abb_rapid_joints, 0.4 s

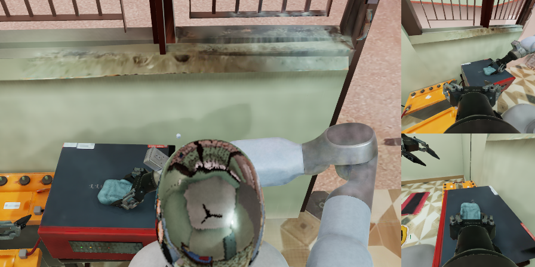R joints 23 69 -73 103 84 -27 9, 411 229 630, 18 73 -66, 97 -24 0, 72. L joints 129 -52 -111 -123 -51 34 52, 297 446 760, 76 -31 -58, -39 -92 -2, 103. Camera -257 18 1710, 63 -2 -78, -3 -100 0
T_ROB_R: MoveAbsJ [23.2,69.1,-72.5,103.2,84.3,-27.2,9.4], vmax, fine, tool0;
T_ROB_R: g_MoveTo 71.7;
T_ROB_L: MoveAbsJ [129.1,-52.3,-110.8,-123.5,-51.1,34.4,51.8], vmax, fine, tool0;
T_ROB_L: g_MoveTo 103.4;

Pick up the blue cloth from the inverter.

T_ROB_R: MoveAbsJ [28.6,67.4,-70.2,106.5,91.5,-29.6,11.7], vmax, fine, tool0;
T_ROB_R: g_MoveTo 64.7;
